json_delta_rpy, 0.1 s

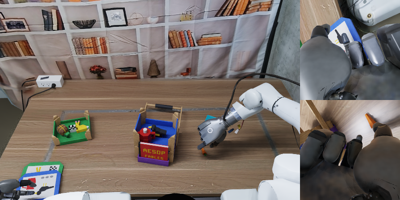R 480 -212 58, 34 2 -94, 7 -100 0, 32, tips -61 -143 232, -59 -184 231, -28 -136 138, -7 -141 132, 7 -152 120. L 284 472 97, 21 -88 -42, -20 38 -90, 31, tips -65 147 221, -65 187 220, -32 148 126, -15 158 120, 5 162 111. Camera -182 47 963, 73 -2 -68, -4 -100 -1

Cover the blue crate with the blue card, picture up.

{"right": {"grip": 0.35}, "left": {"position": {"x": -8.5, "y": -0.4, "z": -4.4}, "rotation": {"roll": -1.5, "pitch": -2.3, "yaw": 2.3}, "grip": 0.36}}
